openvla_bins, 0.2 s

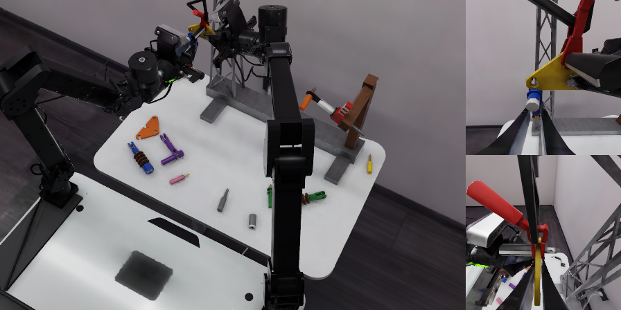R -54 -282 1269, -82 -26 52, 53 -69 49, 6. L -101 -273 1322, 55 -68 48, 83 44 -33, 15. Camera 1233, 0 -57 -82

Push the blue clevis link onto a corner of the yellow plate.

128 128 128 128 128 128 0 128 127 127 128 127 126 0
